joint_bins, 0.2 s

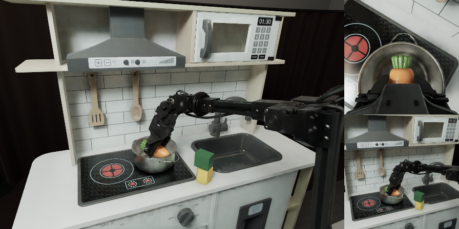R joints 14 10 2 8 54 -19, 380 111 49, 36 20 -91, 49 -87 0, 34. Camera -102 289 356, 84 -39 -38, -41 -91 3

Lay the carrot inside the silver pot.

128 130 130 127 125 129 243
